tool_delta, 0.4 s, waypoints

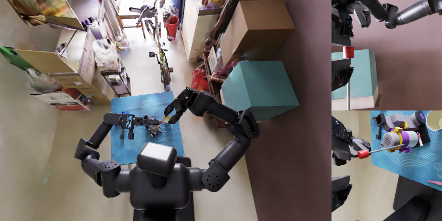R 5 867 268, -54 76 -37, 37 -18 -91, 42. L -60 937 260, 100 -5 -7, 5 99 11, 21. Camera 1341, -1 94 35, 100 1 0

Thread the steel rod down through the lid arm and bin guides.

R493487532527530483501 L500500500500500500479
